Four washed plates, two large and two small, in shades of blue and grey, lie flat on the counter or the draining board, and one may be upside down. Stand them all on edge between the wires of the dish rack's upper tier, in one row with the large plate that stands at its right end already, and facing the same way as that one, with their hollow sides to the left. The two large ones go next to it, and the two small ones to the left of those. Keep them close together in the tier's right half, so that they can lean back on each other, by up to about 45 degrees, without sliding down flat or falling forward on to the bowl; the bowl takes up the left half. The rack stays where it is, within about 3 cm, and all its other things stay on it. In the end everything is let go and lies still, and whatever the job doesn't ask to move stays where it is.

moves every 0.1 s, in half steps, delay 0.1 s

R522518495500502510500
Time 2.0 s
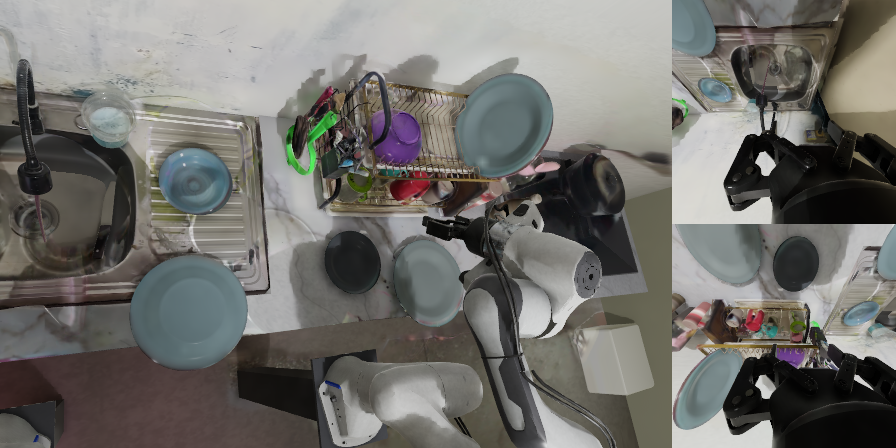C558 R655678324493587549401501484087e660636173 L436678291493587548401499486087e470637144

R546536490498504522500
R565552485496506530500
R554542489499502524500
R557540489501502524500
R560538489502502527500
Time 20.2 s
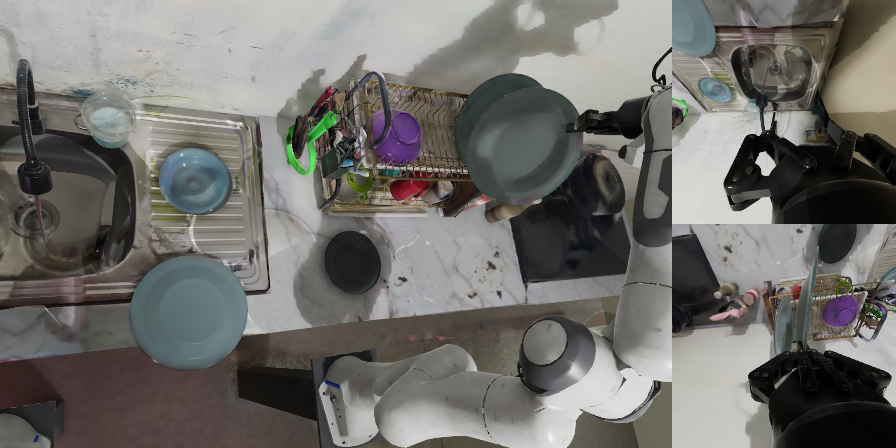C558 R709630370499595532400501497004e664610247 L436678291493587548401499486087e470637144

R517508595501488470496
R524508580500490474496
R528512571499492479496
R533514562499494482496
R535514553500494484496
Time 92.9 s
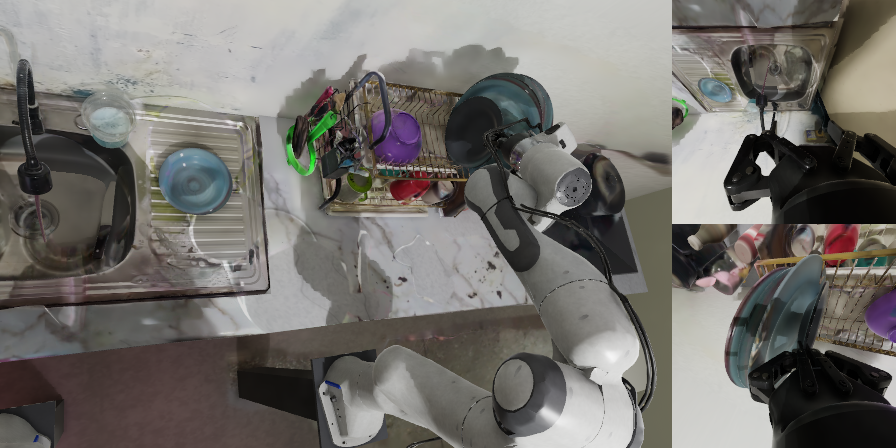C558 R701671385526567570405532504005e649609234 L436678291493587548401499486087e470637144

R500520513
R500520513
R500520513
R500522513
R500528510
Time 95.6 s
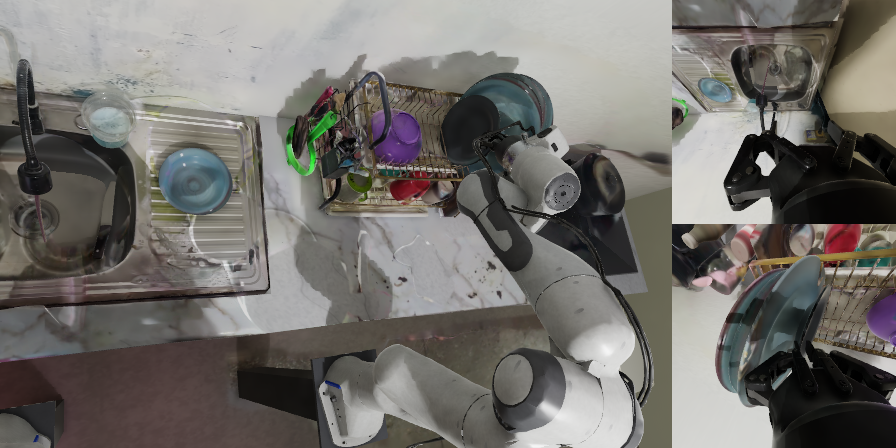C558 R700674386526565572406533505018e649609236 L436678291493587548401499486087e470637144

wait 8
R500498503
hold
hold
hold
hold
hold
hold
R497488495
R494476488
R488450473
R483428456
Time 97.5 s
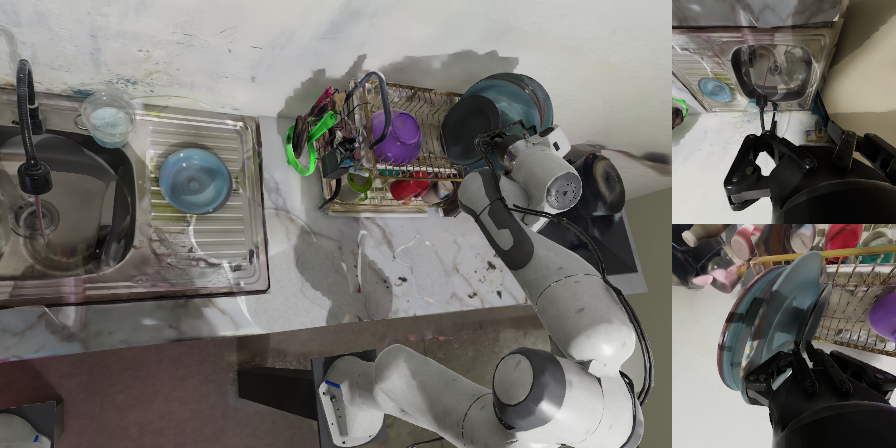C558 R700673386526564572406533505018e648609235 L436678291493587548401499486087e470637144

R461430436
R442438421
R432456416
R424480409
R418498407
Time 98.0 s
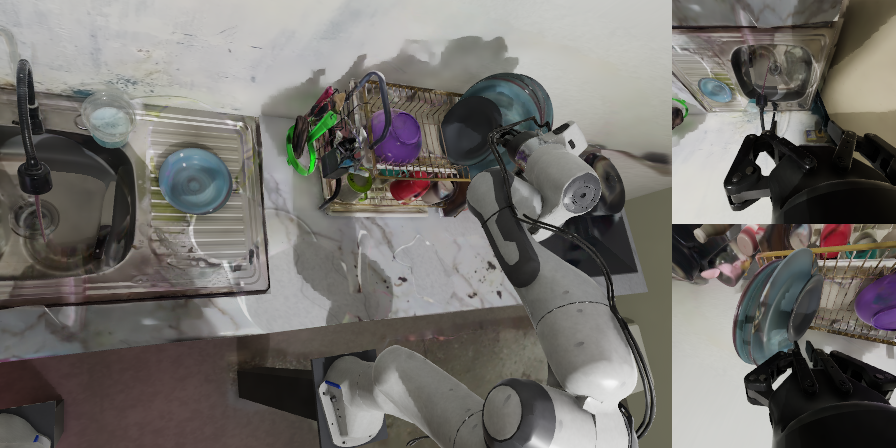C558 R694660380526563573406534504018e643610225 L436678291493587548401499486087e470637144

R415506408498504503500
R435510421499506504500
R435512421499506504500
R434514420498508506500
R423516417498508506500
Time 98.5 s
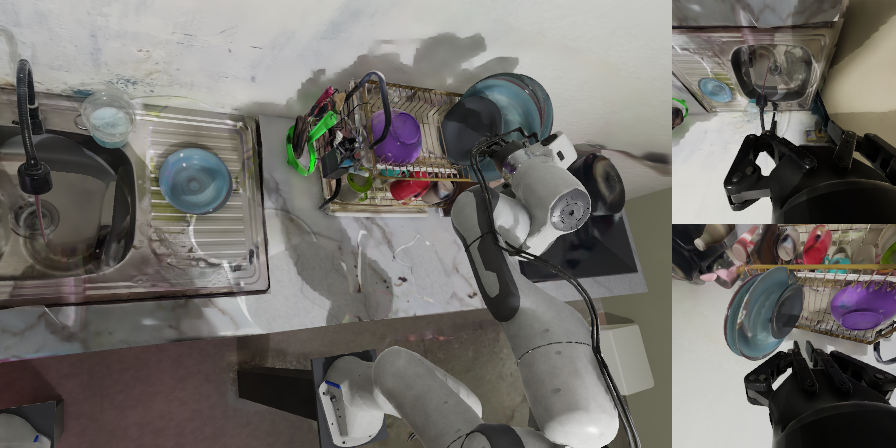C558 R680659370526563573406535502018e636613212 L436678291493587548401499486087e470637144

R437514428499508504500
R436516426499508507500
R436522426498512509500
R427524422499512512500
R442522434500512510500e479544427
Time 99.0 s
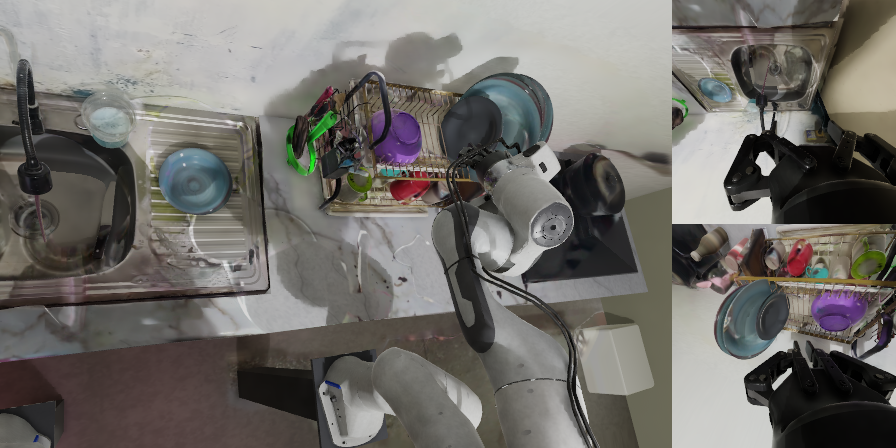C558 R667660362525565572406533503018e630619202 L436678291493587548401499486087e470637144

R441522433498516516500
R439526432497522523500
R429530429496526528500
R446526439498522522500
R444528438498524522500
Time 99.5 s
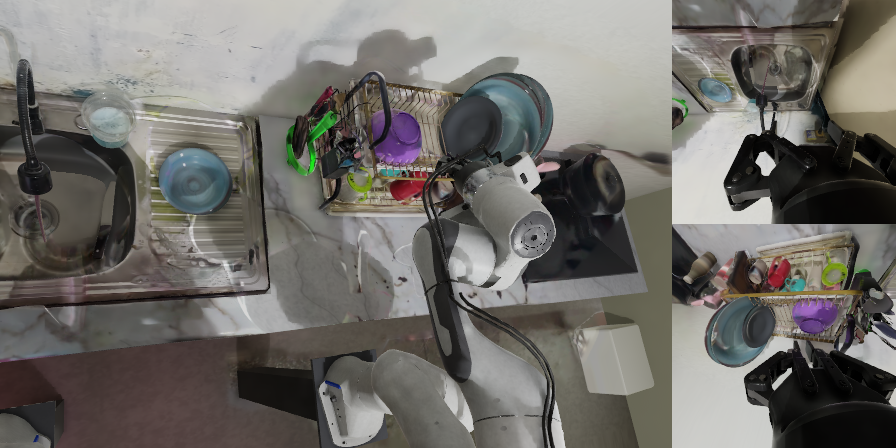C558 R654663354523569569403524509018e627624193 L436678291493587548401499486087e470637144

R444532438499526524500
R434536435498528529500
R449530445500522523500
R448532446500524523500
R446536445500526526500
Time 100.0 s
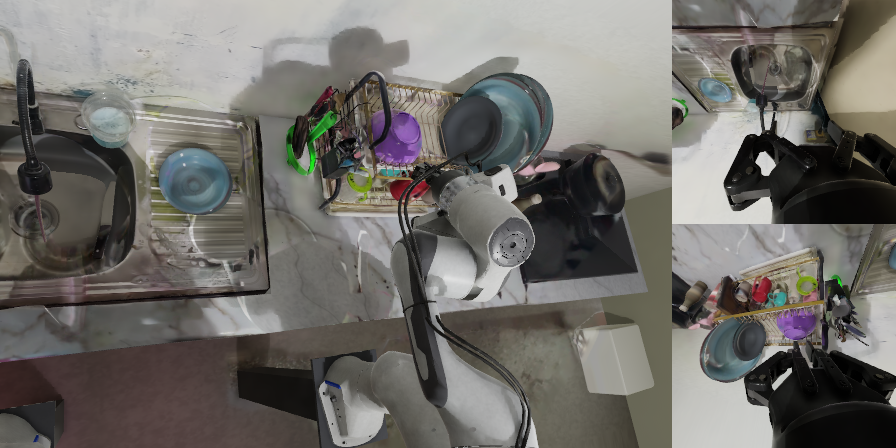C558 R641667347520573566402511518018e625630186 L436678291493587548401499486087e470637144

R436542442501528528500
R453534450500524523500
R453536450501524521500
R450540450501526524500
R441548449501528528500
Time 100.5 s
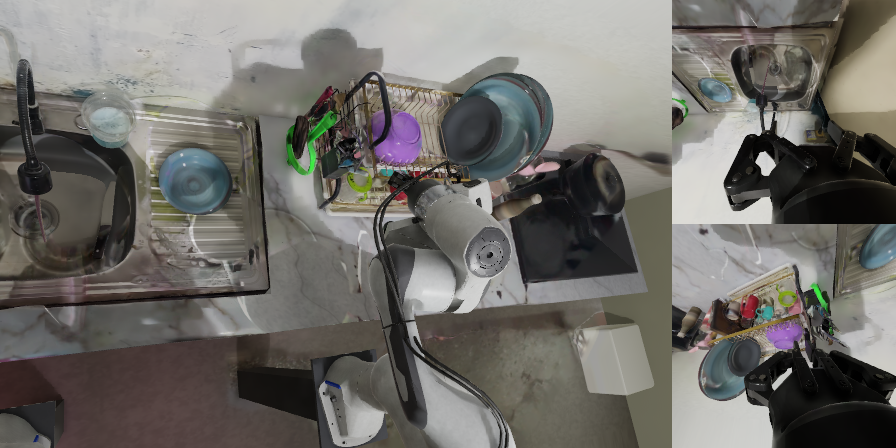C558 R628673341516576563404498527018e624635181 L436678291493587548401499486087e470637144

R456540455503526522500
R458542457503526522510
R455544457504528524510
R446550455503530528508
R463542460503526522500
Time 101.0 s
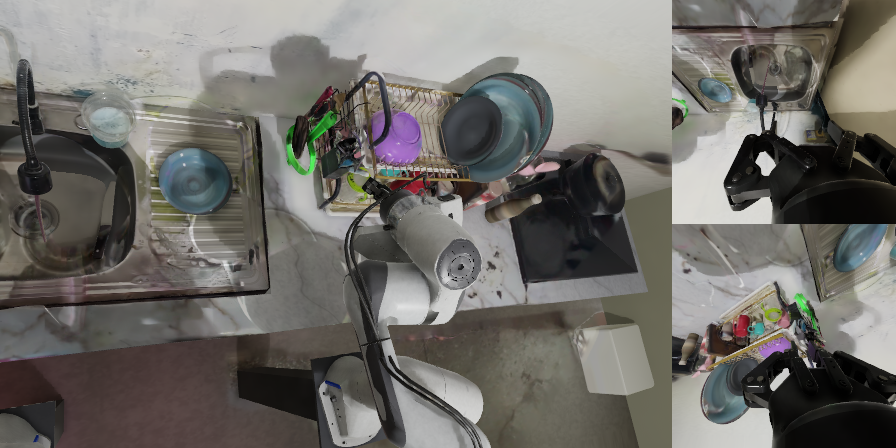C558 R615680335511577562409484537028e624638177 L436678291493587548401499486087e470637144

R464544462504526521505
R462546465504526524505
R452554464505530527500
R465544470505526522500
R467544474508526522500
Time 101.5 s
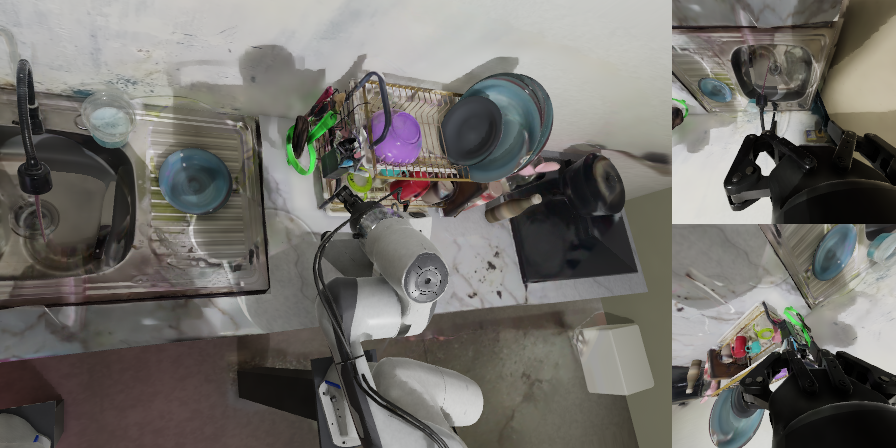C558 R603688330507579561416471546033e625642174 L436678291493587548401499486087e470637144

R465546477510526523500
R456554478512528527500
R470542484511526521500
R468546485511526521500
R466548488511528524500
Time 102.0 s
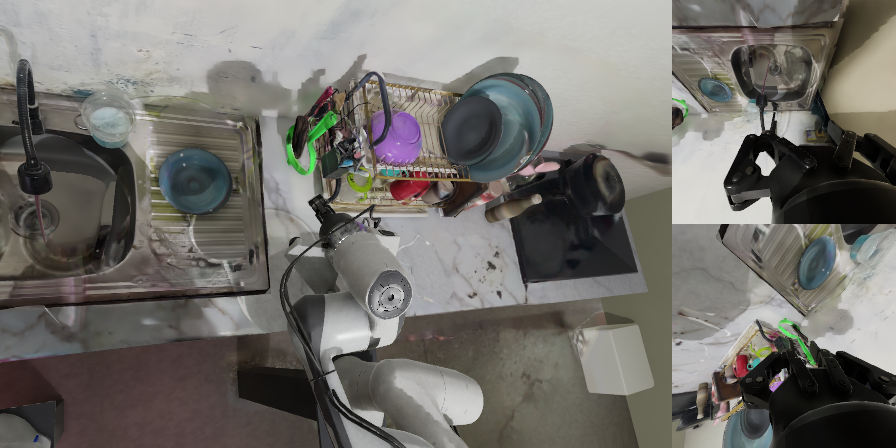C558 R591697326503578563426460554033e624645172 L436678291493587548401499486087e470637144

R459556488512528527500
R472546491511524521500
R469550494510524523500e482526491
R467554497510526526500e475526496
R460560499512528527500
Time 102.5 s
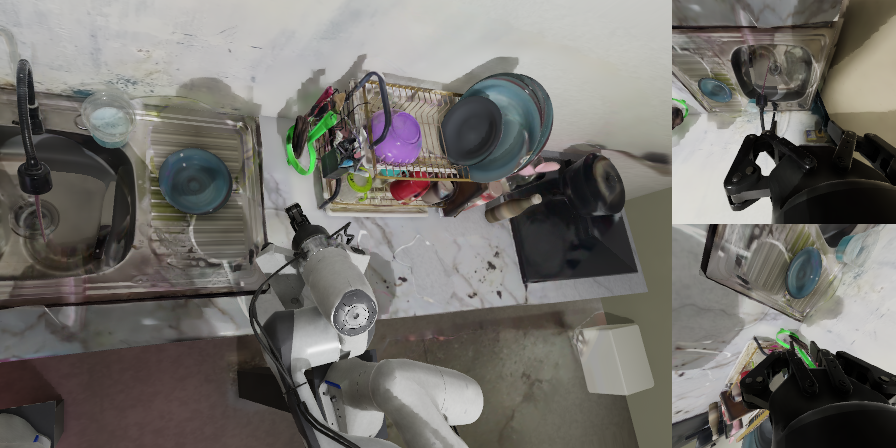C558 R581707323500575566438449559033e622648171 L436678291493587548401499486087e470637144

R475546506511526521500
R470548509511526521500
R463548512513528526500
R452558513513528528500
R463546514511524521500
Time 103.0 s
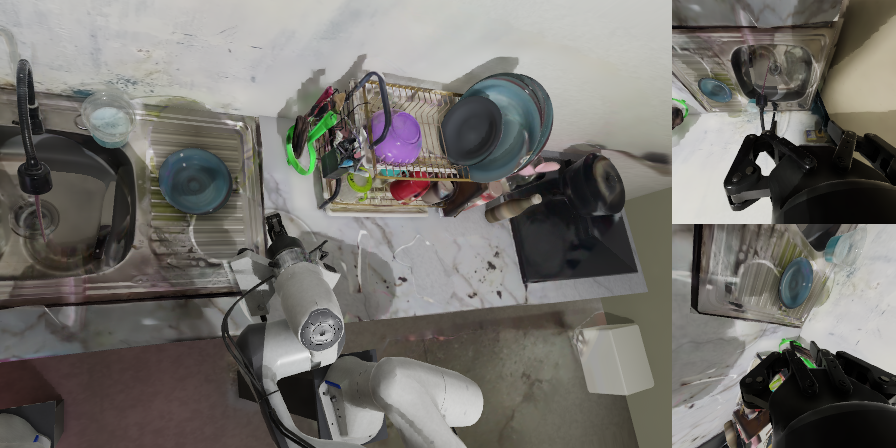C558 R572718321498572570452438562033e617652171 L436678291493587548401499486087e470637144

R464548517513524523500
R462550519513526526500
R455558521516528528500
R468544521514524521500
R467544525517524521500
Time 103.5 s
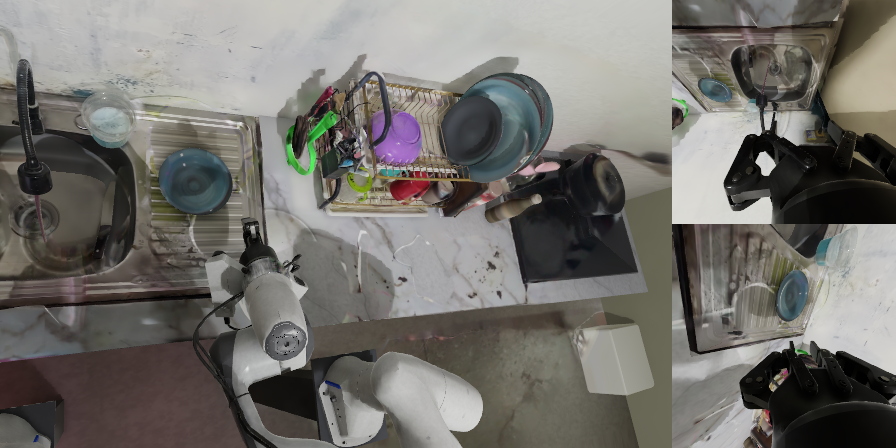C558 R562731320497568573467430564033e609657173 L436678291493587548401499486087e470637144

R466546530520526523500
R460556532523528526500
R471542531522524520500
R472544536522522517500
R471546541524522519500
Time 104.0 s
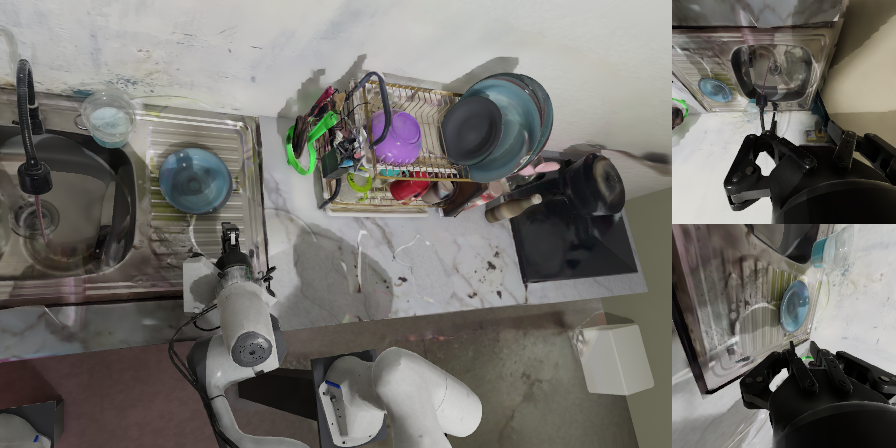C558 R554743320497564577482424563033e601668174 L436678291493587548401499486087e470637144

R465552541522522520500
R471542541522518517500
R477536543519514512500
R484528543517510508500
R485524542512508507500
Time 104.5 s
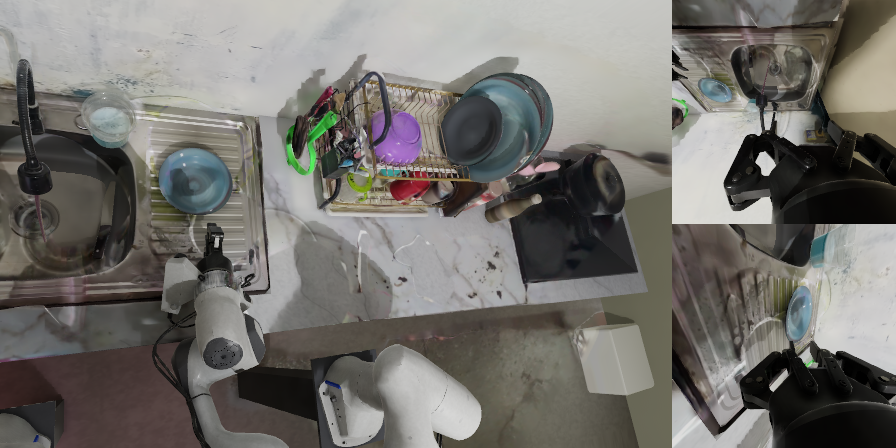C558 R548754322499559580492420559033e597683175 L436678291493587548401499486087e470637144

R487520539511508506500e472534526
R490514535509506507500e475522526
R492508532508506506500
R495504529509506505500
R496502528509506505500
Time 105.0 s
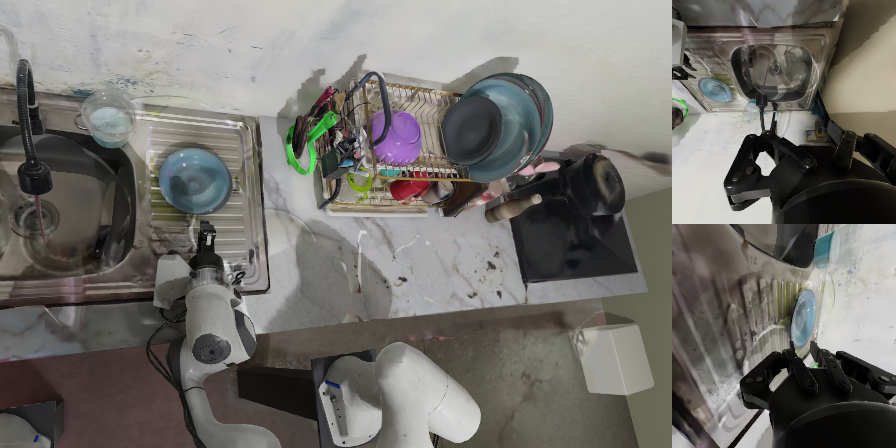C558 R545760325499558581494419558033e593688178 L436678291493587548401499486087e470637144

R497502526510504503500e484510518
R499502527510504503500e484508518
R502498527510504503500
R503494522508506503500
R504488521508506503500
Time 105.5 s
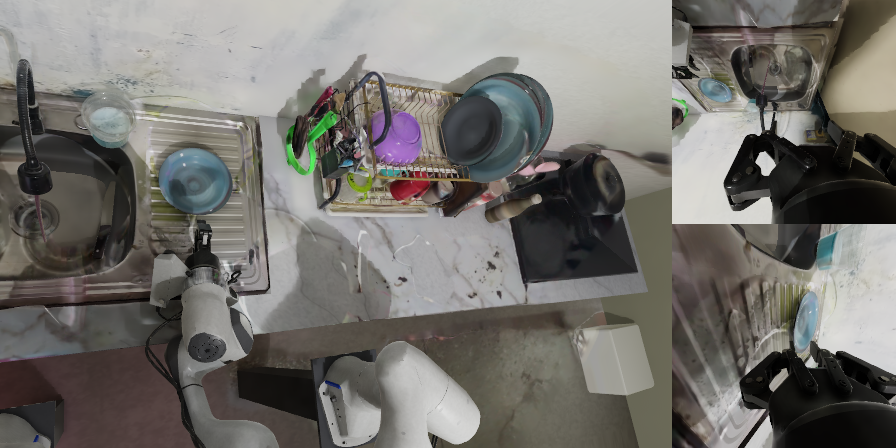C558 R544763326499558582494418557033e591689180 L436678291493587548401499486087e470637144

R505486519508506503500
R505486519508504503500e494502508
R507486521508504503500e494502508
R508486519506504502500
R507490513503504502500
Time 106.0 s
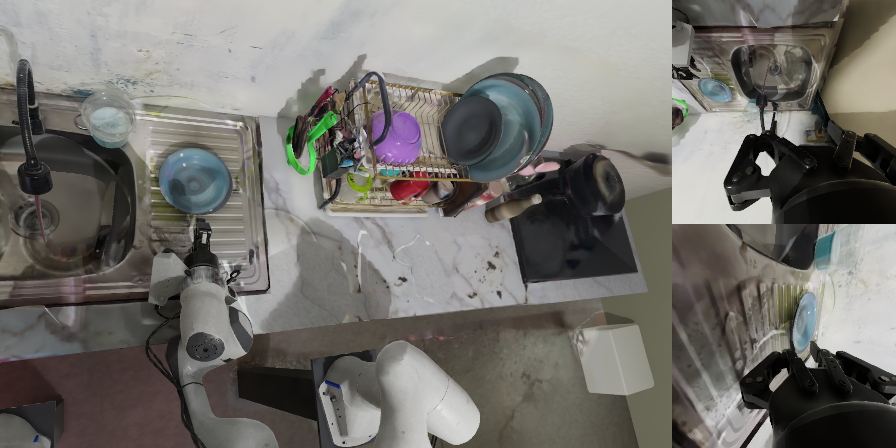C558 R544763327500556583495418556033e590689180 L436678291493587548401499486087e470637144

R505492507
R502492501
R501494498
R501494498
R501496498
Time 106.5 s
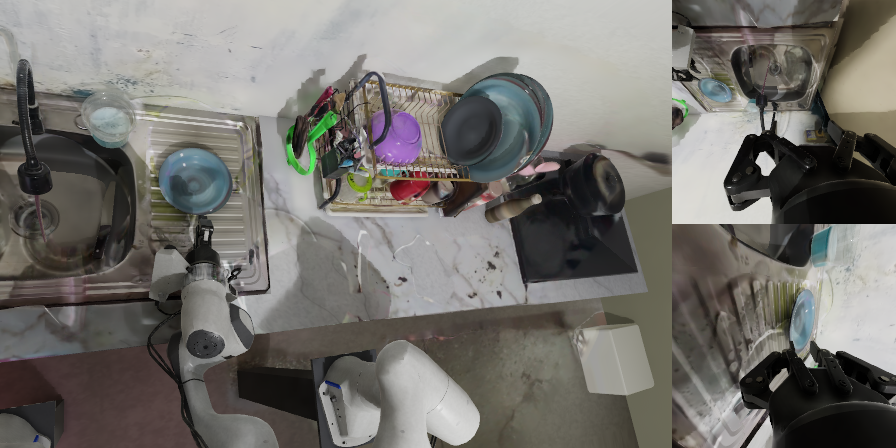C558 R544762329500556583497417556033e590689181 L436678291493587548401499486087e470637144

R501496498
R502498497
R502498497
R502500497
R501500496
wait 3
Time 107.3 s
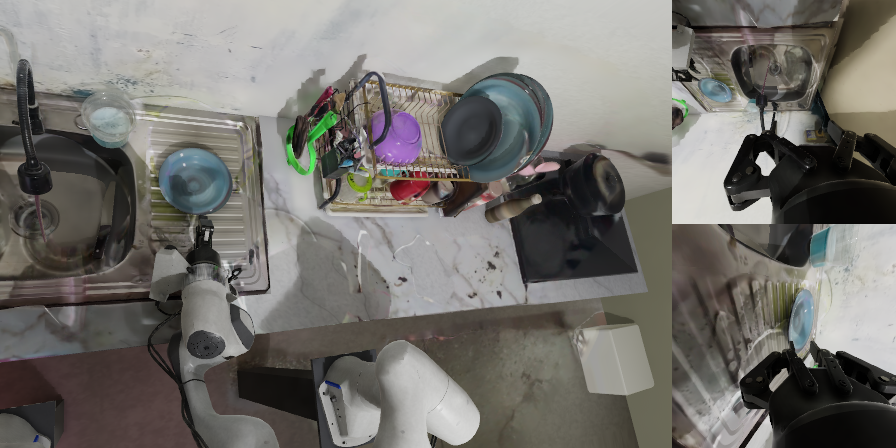C558 R544762329500555583497417555033e590689181 L436678291493587548401499486087e470637144

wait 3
R496518512
R491538524
R487554536
R481566544
R481556541
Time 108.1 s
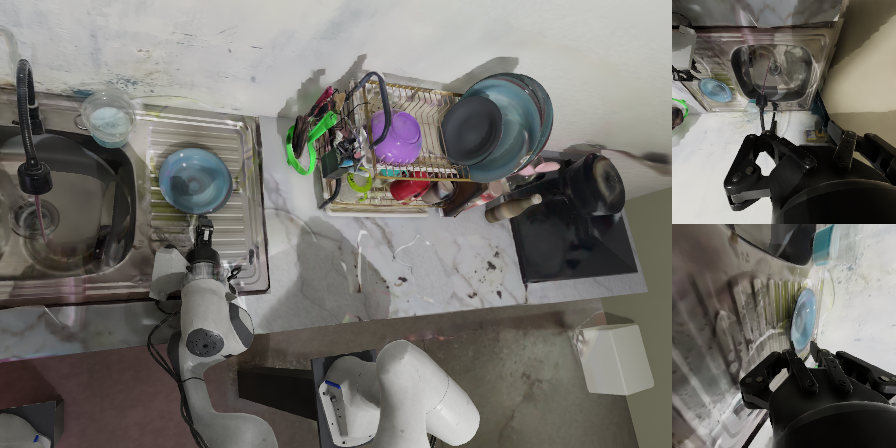C558 R544765330501556583496417556033e589690183 L436678291493587548401499486087e470637144

R477550538
R478546534e468518546
R479540524e472510542
R481538524
R484534520
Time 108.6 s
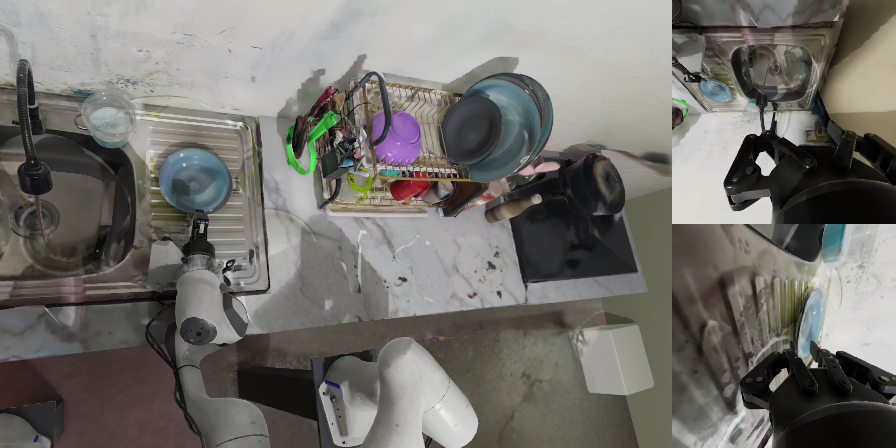C558 R543771335502556583495417556033e585693188 L436678291493587548401499486087e470637144

R484530518
R486530514
R486530512
R486532512
R486532512e483506528
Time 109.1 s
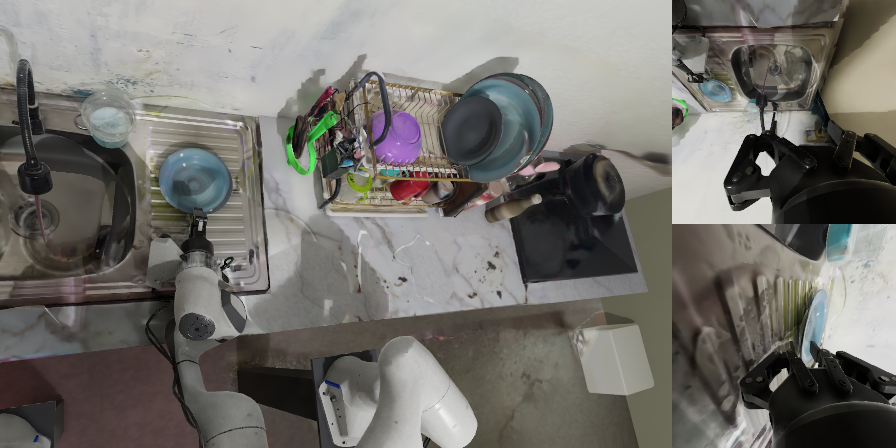C558 R543774337502556583496417556033e583694191 L436678291493587548401499486087e470637144

R487528510e485504526
R490524510
R491524505
R490524503
R490524503
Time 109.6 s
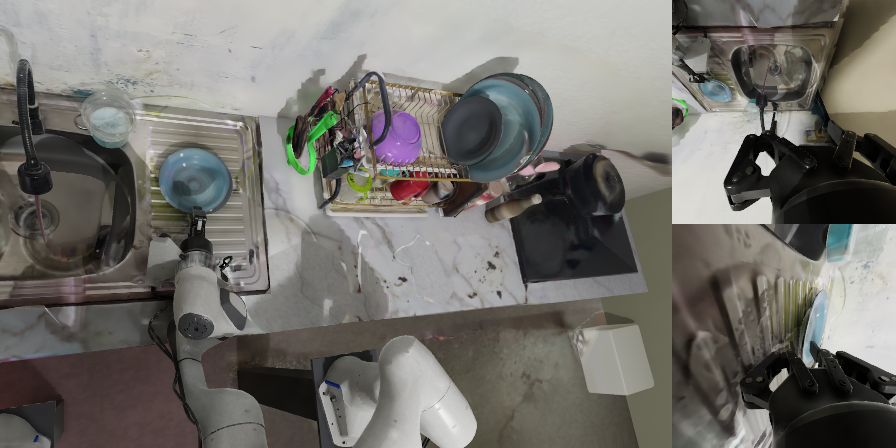C558 R543775338502555584495416555033e582694193 L436678291493587548401499486087e470637144

R490524503
R492524501
R492524501
R500500500500500500500
hold
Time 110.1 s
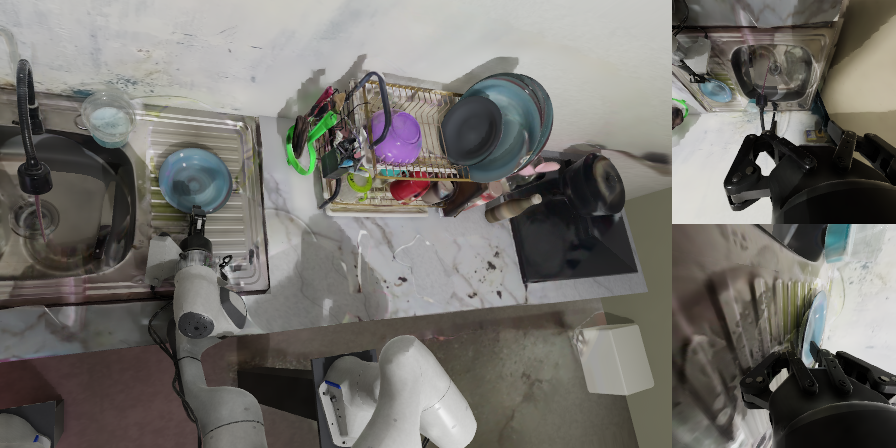C558 R542775339501554584496416554033e581694194 L436678291493587548401499486087e470637144

hold
R501498498
R501496498
R501496498
R498498506
R494500511497500500500
R494500518
R494500523
R495500526
R496500528
R496500525
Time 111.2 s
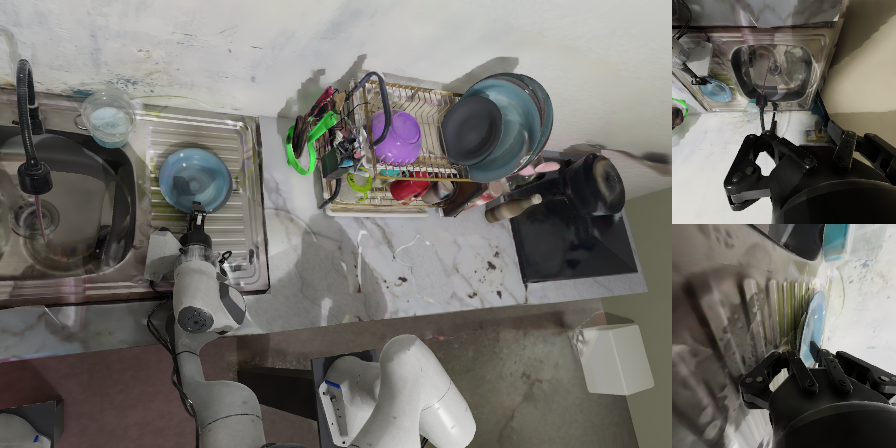C558 R542775342501555584498416555033e580694196 L436678291493587548401499486087e470637144

R494500523
R500500500500500500500
hold
R501498496
R501498496
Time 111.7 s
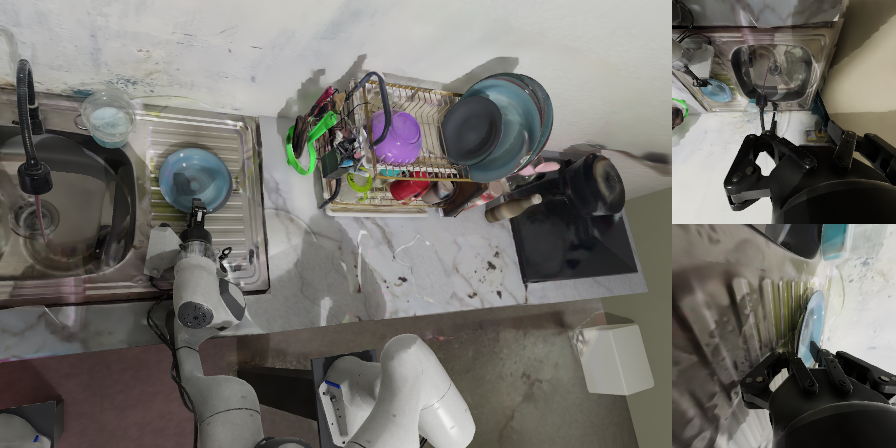C558 R541775343501555584498416555033e579694198 L436678291493587548401499486087e470637144

R501498496
R500498500
R499498504
R497498510498498499500
R498498516e490484523
R497498520
R495498522498496499500
R496498518
R496498512
R497498508
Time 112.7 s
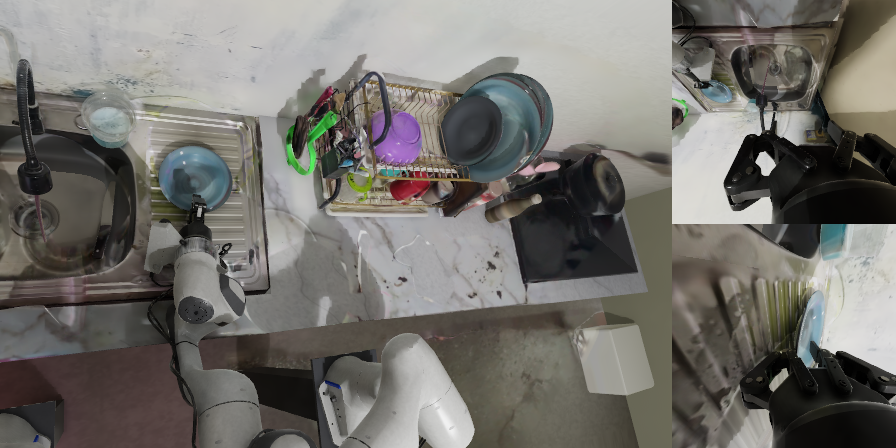C558 R541775346501555584498416555033e578693201 L436678291493587548401499486087e470637144

R498498503
hold
hold
hold
hold
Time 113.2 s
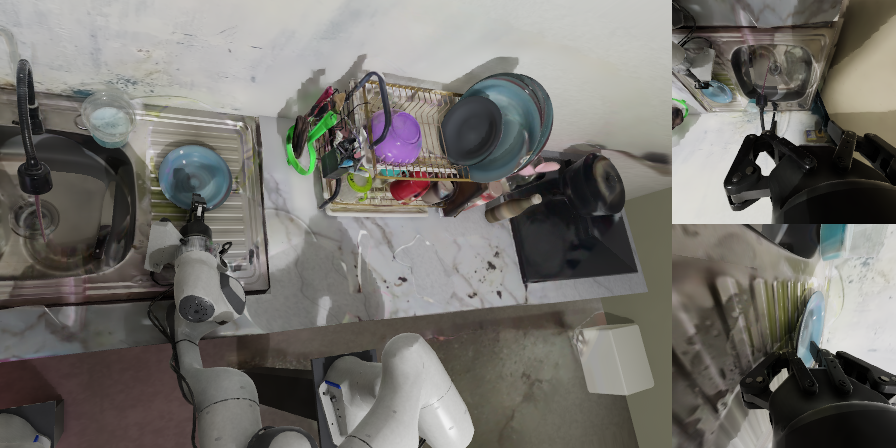C558 R541775347500555584498416555033e577692202 L436678291493587548401499486087e470637144

hold
hold
hold
R501498498498500499467
R501498498498500499467
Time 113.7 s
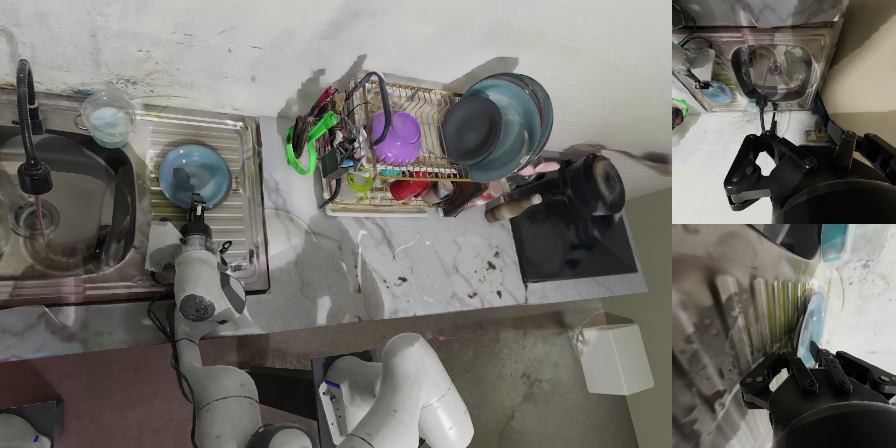C558 R541775347500555584496416555033e577691203 L436678291493587548401499486087e470637144

R500496500500500500470
R500494500500502500480
R502494501500502500489
R501500498498502499493
R503508492498502499495
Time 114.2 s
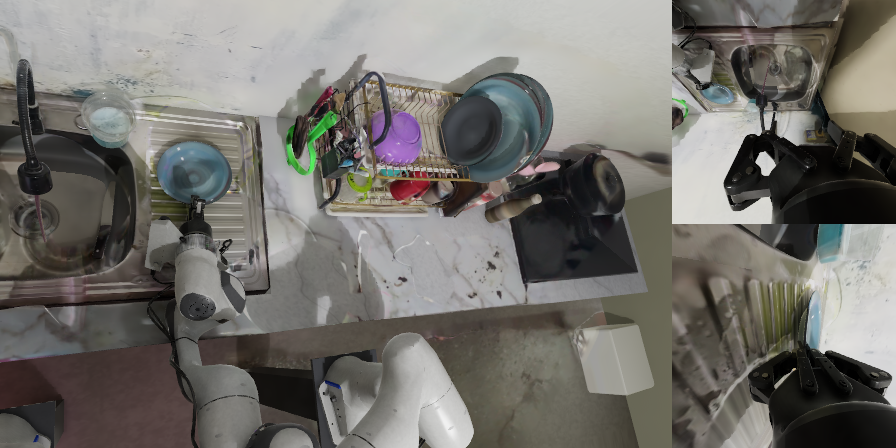C558 R540773347499554584497416554005e577691203 L436678291493587548401499486087e470637144

R505508494498502499495
R505508494498502499495
R505508494
R505508494
R505508494
R505508494
R504482495
R504454495
R511408496
R517364498
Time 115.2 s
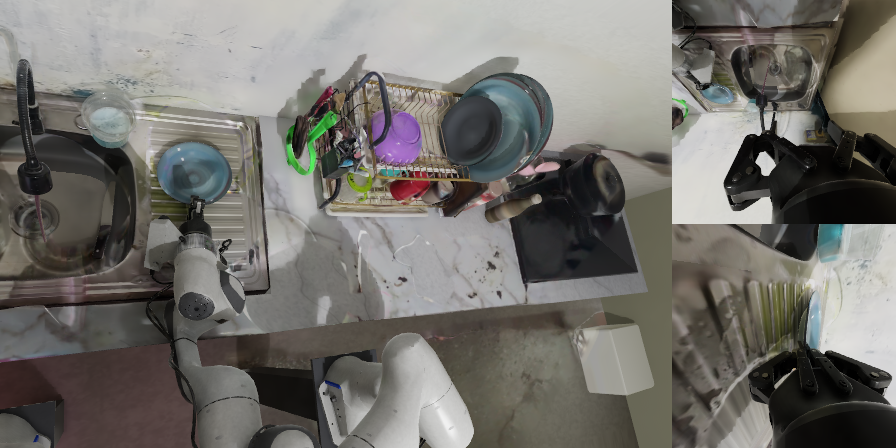C558 R540773347501556583497417556005e577689202 L436678291493587548401499486087e470637144

R533326503
R532354505
R546354506
R538398504
R529426505
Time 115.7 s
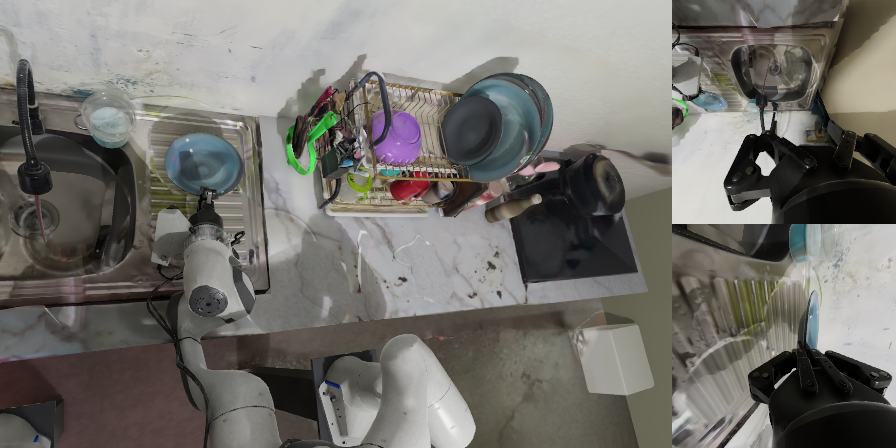C558 R543754347501557582497418557005e580677199 L436678291493587548401499486087e470637144

R518450504
R509462505507496501495
R507462508507496501495
R504462508509496502495
R503462510509498502495e504496495
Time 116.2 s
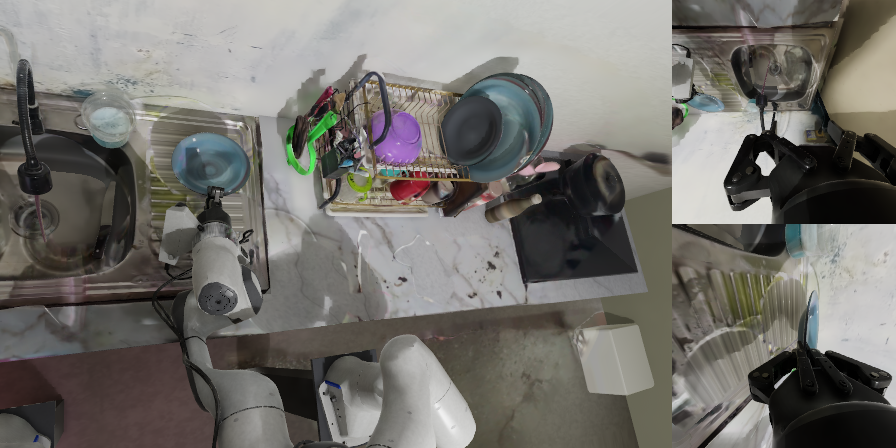C558 R546750346502559581496419559005e581670199 L436678291493587548401499486087e470637144

R501468508509498502495
R499480504
R499492502
hold
hold
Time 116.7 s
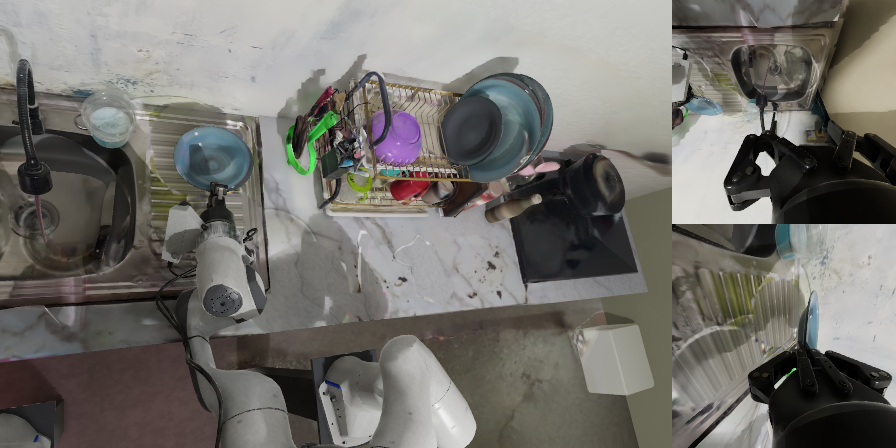C558 R547745347500555583497417555005e582669198 L436678291493587548401499486087e470637144

hold
R499502502
R518460504
R536416506
R553378506
R566362501
R574364497498498493495
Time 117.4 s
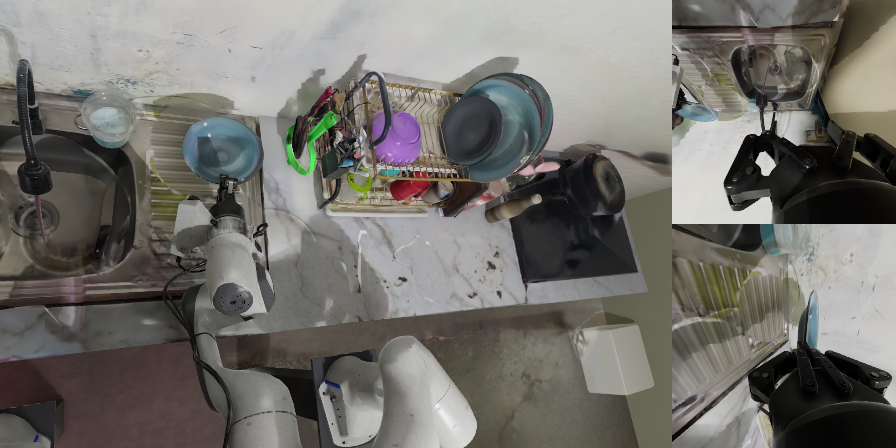C558 R551732350501551586496414551005e585665196 L436678291493587548401499486087e470637144

R577374492499496482495
R580380492505494471495
R580380492508492463495
R583378494511492460495
R586374497512492459495
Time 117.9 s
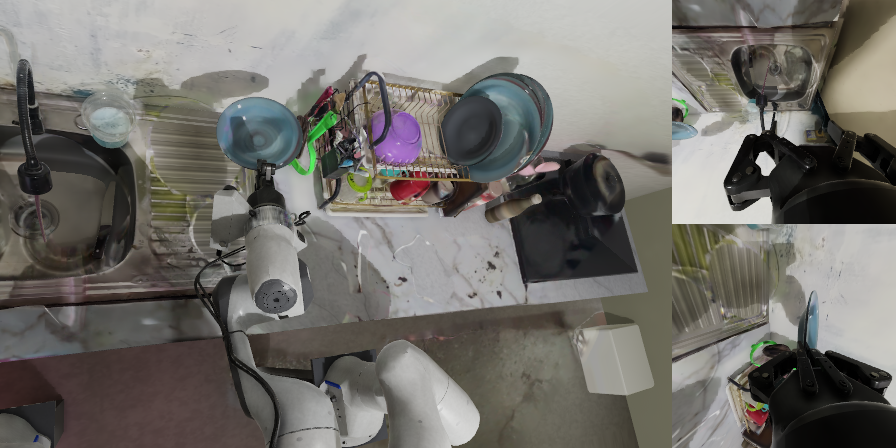C558 R565706350504547588482414547005e594654190 L436678291493587548401499486087e470637144

R591370501512492456495
R593366502512492456495
R594368503510492455495
R596368501507492455495
R598370501503492454495
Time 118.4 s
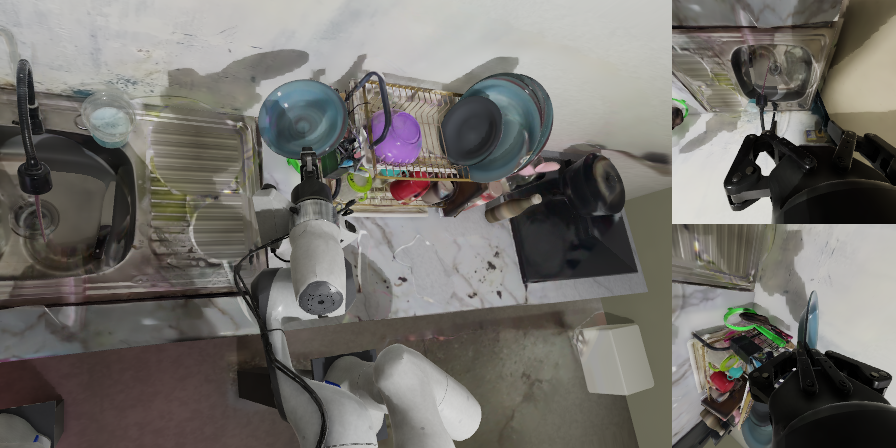C558 R582684352509540591457419539005e601650185 L436678291493587548401499486087e470637144

R600372500502492453495e531492476
R602376499499492453495e533486480
R604380498496492453495
R608384499493490457495
R610388500491490457495
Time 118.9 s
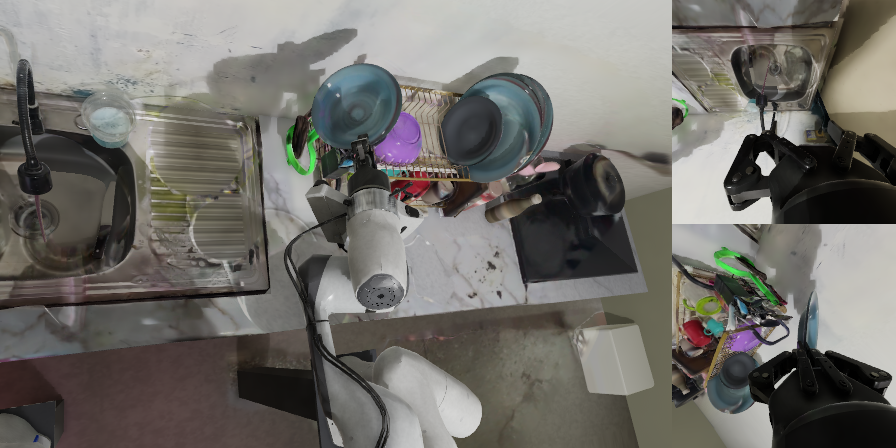C558 R603662354515536592433435536005e608644183 L436678291493587548401499486087e470637144

R613396502487488459495
R613404505484488459495
R601418508482488465495
R585428511482488471495
R571432513483488474495
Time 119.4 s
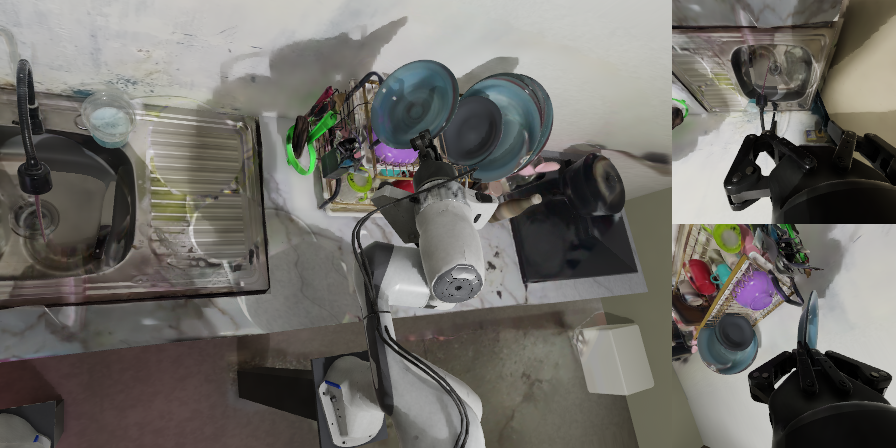C558 R627647354520539590417458537005e616637184 L436678291493587548401499486087e470637144

R543444511486490482495
R544446512488492483495
R551446512486492482495
R566444514485490480495
R551448510488492486495
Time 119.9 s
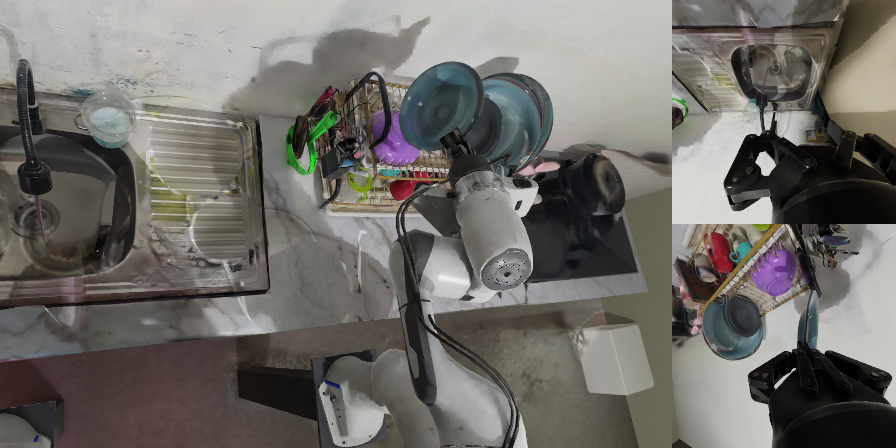C558 R641642356522544587411473536005e621631187 L436678291493587548401499486087e470637144

R556452513486492486495
R559456516484492485495
R570456517482490481495
R553456516487492487495
R556462519487492487495
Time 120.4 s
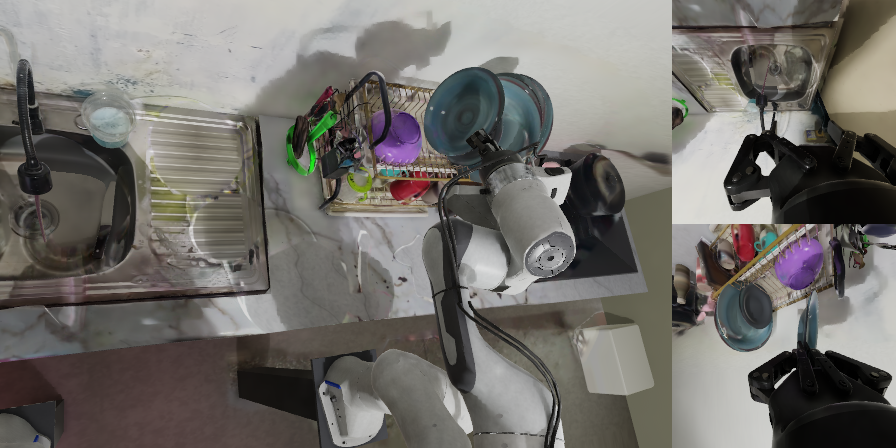C558 R656640358524551583407486535005e626626191 L436678291493587548401499486087e470637144

R560470521483492486495
R571474523480490484495
R555470521484492488495
R557476525486492489495
R559484529483492489495
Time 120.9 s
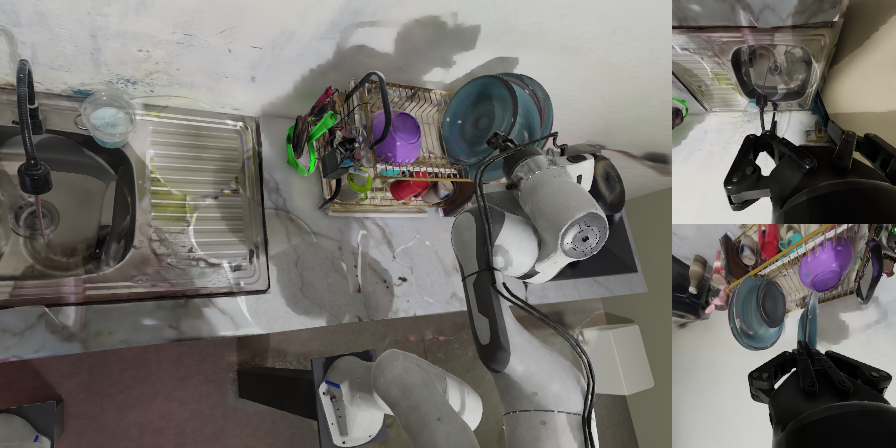C558 R668641361525557578405497532005e631621197 L436678291493587548401499486087e470637144

R568490530480490487495
R554482525483492489495
R554488532483492489495
R553496536480492490495
R559506541479492488495
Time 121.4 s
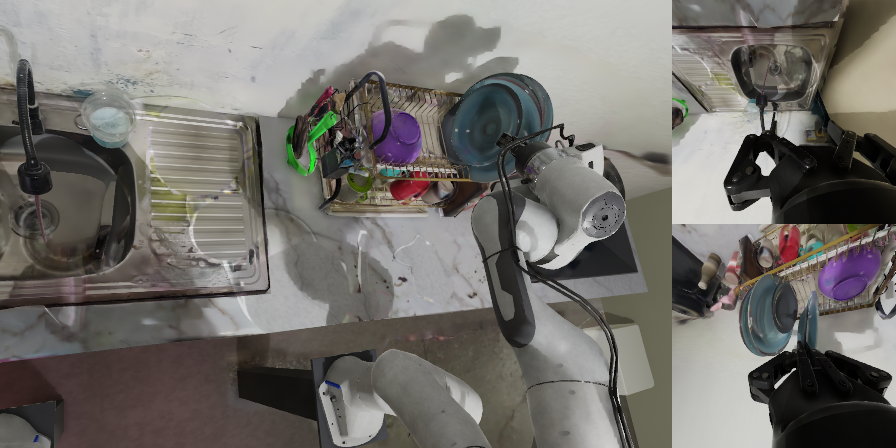C558 R681647365526565572404508527005e637615206 L436678291493587548401499486087e470637144

R547496537483494492495
R547502544483494492495
R546506549481494492495
R546512552479494491495
R540502547482496494495
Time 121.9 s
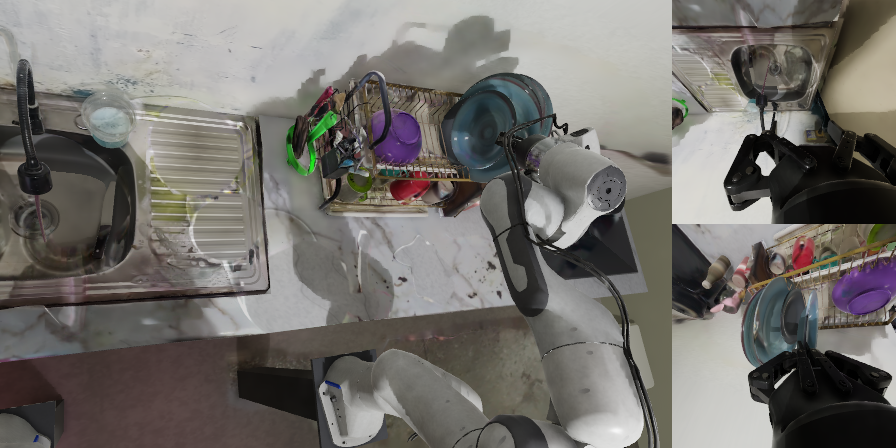C558 R690656371526572564403516521005e642611217 L436678291493587548401499486087e470637144

R531496548484496495495
R521490545487496494495
R513484541487496494495
R512482537489498494495
R507478533491498495495
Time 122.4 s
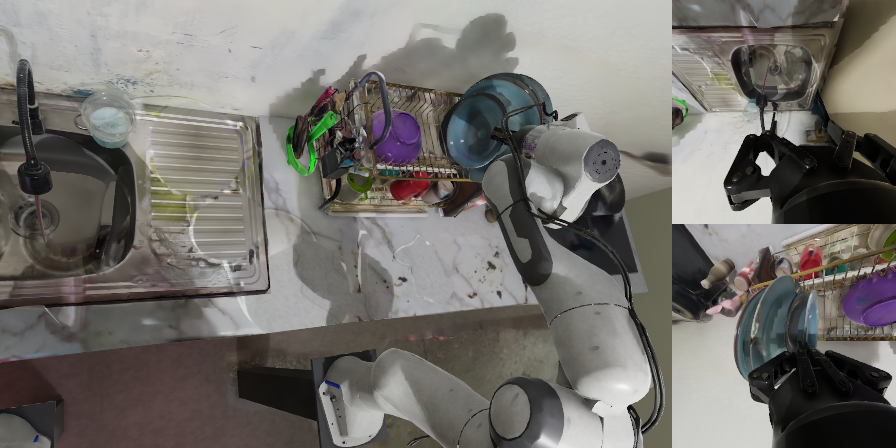C558 R694663378526578557403520516005e646609227 L436678291493587548401499486087e470637144

R503472528492498497495
R504470524495500496495
R504468521495500496495
R504468521
R502468520495500496495
